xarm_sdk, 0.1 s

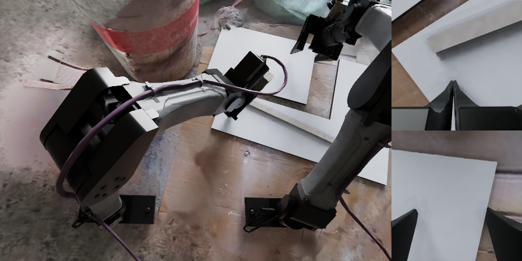R 518 -362 26, 51 8 -86, -19 -96 -20, 87. L 305 -101 27, 35 -36 -86, -74 -67 -2, 0. Camera 55 1 591, 30 3 -95, 2 -100 -2
right.set_servo_cartesian([517.6, -362.0, 26.4, -166.8, -28.3, -17.3])
right.set_gripper_position(850)
left.set_servo_cartesian([304.7, -100.9, 26.7, -178.9, -30.2, -48.2])
left.set_gripper_position(0)

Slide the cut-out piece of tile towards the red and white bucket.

right.set_servo_cartesian([519.6, -314.3, 21.0, -159.7, -25.7, -17.9])
left.set_servo_cartesian([299.8, -101.1, 19.8, -179.7, -29.0, -48.3])
